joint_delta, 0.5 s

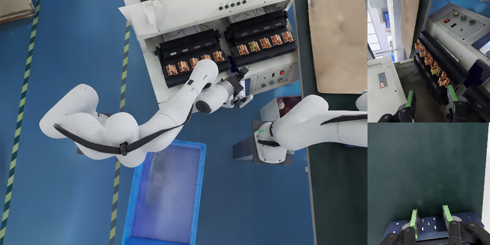R joints 52 -26 -134 -141 -41 153 -47, 114 -927 15, 1 1 -100, 3 -100 -1, 44. L joints 51 -63 -110 -109 27 191 2, 264 -275 201, 66 -61 -44, -33 30 -90, 57. Camera -217 3 1258, 20 0 -98, 5 -100 1

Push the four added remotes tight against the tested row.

R439570628488604450469543 L500500500500500500500499
